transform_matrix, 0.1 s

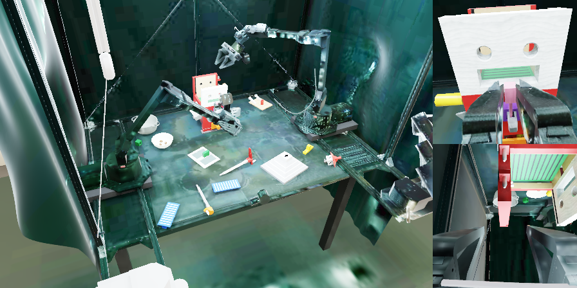R 314 -79 284, 0 71 -71, -100 1 1, 46. L 150 0 162, 100 -2 1, -2 -100 -1, 11. Camera -1021 484 936, 73 -30 -62, -38 -93 0
right matrix: -0.011 -1.000 0.002 0.314 -0.709 0.009 0.705 -0.079 -0.705 0.006 -0.709 0.284; gripper: 0.046
left matrix: -0.006 -0.021 1.000 0.150 -0.012 -1.000 -0.022 0.000 1.000 -0.012 0.006 0.162; gripper: 0.011

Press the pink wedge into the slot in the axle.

right matrix: -0.010 -1.000 0.000 0.314 -0.710 0.007 0.704 -0.079 -0.704 0.007 -0.710 0.283
left matrix: -0.001 -0.021 1.000 0.150 -0.006 -1.000 -0.021 -0.001 1.000 -0.006 0.001 0.155; gripper: 0.000
